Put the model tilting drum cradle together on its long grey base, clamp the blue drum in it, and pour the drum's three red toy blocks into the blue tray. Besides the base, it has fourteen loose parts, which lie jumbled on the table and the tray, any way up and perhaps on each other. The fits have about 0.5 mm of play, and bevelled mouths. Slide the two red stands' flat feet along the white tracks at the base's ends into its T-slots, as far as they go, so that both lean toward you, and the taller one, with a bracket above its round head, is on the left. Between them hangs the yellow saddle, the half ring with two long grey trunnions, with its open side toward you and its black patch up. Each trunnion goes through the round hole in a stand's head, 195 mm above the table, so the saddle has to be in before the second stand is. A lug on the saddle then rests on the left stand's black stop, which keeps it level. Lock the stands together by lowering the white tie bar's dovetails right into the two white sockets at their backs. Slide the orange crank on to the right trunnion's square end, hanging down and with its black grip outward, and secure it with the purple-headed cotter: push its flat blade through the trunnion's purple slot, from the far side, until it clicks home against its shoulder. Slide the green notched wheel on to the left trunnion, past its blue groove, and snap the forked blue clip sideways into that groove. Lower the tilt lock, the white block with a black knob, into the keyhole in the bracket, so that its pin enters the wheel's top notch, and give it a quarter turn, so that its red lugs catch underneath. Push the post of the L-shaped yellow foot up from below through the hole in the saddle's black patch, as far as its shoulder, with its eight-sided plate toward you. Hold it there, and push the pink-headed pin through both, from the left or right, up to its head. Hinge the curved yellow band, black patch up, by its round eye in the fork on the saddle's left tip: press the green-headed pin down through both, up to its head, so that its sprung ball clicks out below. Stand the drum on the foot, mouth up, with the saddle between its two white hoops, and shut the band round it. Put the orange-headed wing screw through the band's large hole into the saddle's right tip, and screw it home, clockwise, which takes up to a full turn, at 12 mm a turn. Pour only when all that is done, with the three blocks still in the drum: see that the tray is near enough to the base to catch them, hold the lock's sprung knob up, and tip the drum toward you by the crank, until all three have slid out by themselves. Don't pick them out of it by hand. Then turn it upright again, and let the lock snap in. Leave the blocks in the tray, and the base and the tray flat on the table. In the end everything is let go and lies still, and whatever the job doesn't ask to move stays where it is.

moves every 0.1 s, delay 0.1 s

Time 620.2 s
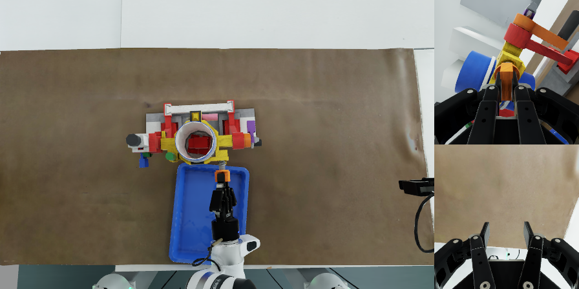C583 R616638244500600500600500509054e608574125 L504663249494500600542591502014e427581149

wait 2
L499498501
L499498503
L499498504
L499499505
L499500505
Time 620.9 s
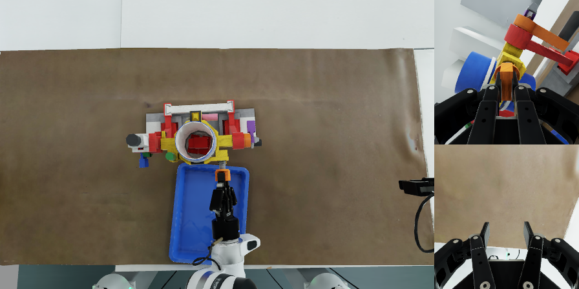C583 R616638244500600500600500509054e608574125 L504662250494500600542591503014e427581150

L499501506
L499501507
L499500508
L500500500
